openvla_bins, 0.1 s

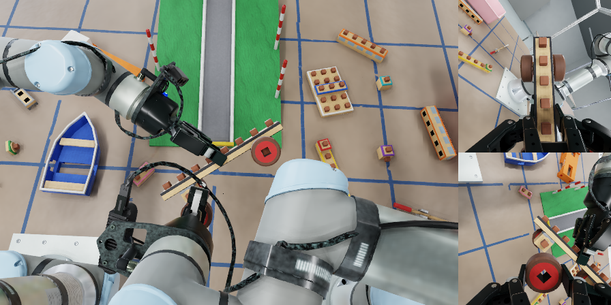R -53 103 563, 4 -14 99, 25 -96 -15, 52. L -17 9 641, 82 56 4, -5 15 -99, 32. Camera 900, 1 -39 -92

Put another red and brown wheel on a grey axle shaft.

128 127 129 128 128 128 36 128 128 128 128 128 128 0
